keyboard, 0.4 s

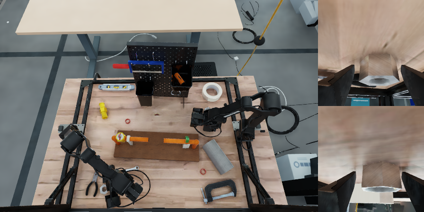R 261 1014 466, 13 74 66, -98 1 18, 61. L -296 1012 47, -57 80 -17, 28 -1 -96, 61. Camera 1029, -3 89 45, 100 3 0

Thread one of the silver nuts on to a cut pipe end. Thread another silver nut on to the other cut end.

R> x32 L> x32
